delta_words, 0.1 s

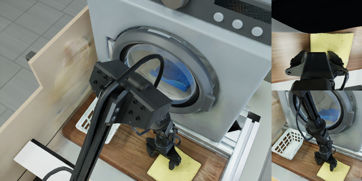R 71 698 246, 8 99 -6, 80 -10 -59, 50. Camera 715, 0 84 55, 100 0 0

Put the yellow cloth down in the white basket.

R down 3 tipaway 0 open 1
